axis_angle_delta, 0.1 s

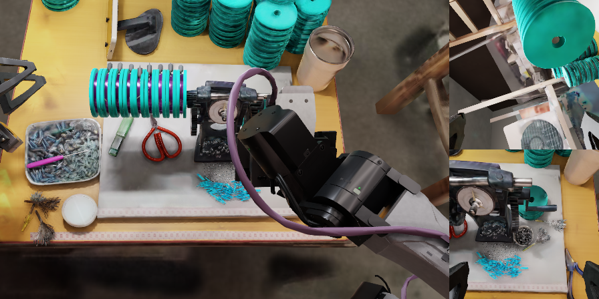R 251 -155 221, 64 1 -77, 3 -100 2, 85. L 353 206 222, 36 -93 0, 31 13 -94, 89. Camera -4 -5 838, 37 -11 -92, -3 -99 11

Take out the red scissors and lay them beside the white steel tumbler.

right position: 0.8 2.1 -1.0; rotation: 0.16 -0.83 -0.53 6.0; gripper: 8.5
left position: -0.3 0.7 0.3; rotation: -0.15 0.53 0.83 1.8; gripper: 9.0
